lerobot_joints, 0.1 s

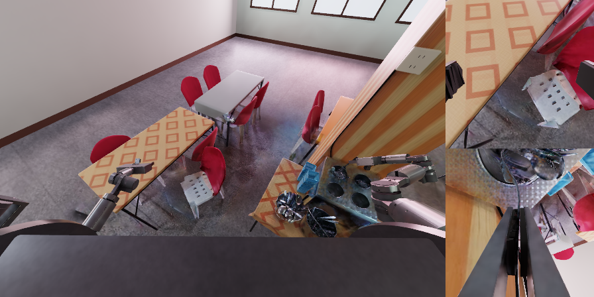R joints 129 -51 -4 -48 -6 87 99, 632 -837 381, 50 26 -83, -21 96 17, 3. L joints 82 81 -94 -81 12 44 -19, 640 536 336, 74 0 -67, 3 -100 3, 96. Torso joints 379. Base. Camera 60 -1 1200, 64 1 -77, 1 -100 0
{"right_j1.pos": 129.2, "right_j2.pos": -51.5, "right_j3.pos": -3.8, "right_j4.pos": -48.0, "right_j5.pos": -5.6, "right_j6.pos": 86.6, "right_j7.pos": 98.8, "right_grip.pos": 3, "left_j1.pos": 82.1, "left_j2.pos": 81.3, "left_j3.pos": -94.3, "left_j4.pos": -80.7, "left_j5.pos": 11.7, "left_j6.pos": 44.0, "left_j7.pos": -19.2, "left_grip.pos": 100, "t1.pos": 379.1, "forward.pos": 0.0, "left.pos": 0.0, "turn_left.pos": 0.0}

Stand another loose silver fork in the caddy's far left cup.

{"right_j1.pos": 128.4, "right_j2.pos": -51.3, "right_j3.pos": -2.2, "right_j4.pos": -44.3, "right_j5.pos": -5.8, "right_j6.pos": 83.0, "right_j7.pos": 98.0, "right_grip.pos": 0, "left_j1.pos": 82.1, "left_j2.pos": 81.3, "left_j3.pos": -94.3, "left_j4.pos": -80.7, "left_j5.pos": 11.7, "left_j6.pos": 44.0, "left_j7.pos": -19.2, "left_grip.pos": 100, "t1.pos": 379.1, "forward.pos": 0.0, "left.pos": 0.0, "turn_left.pos": 0.0}
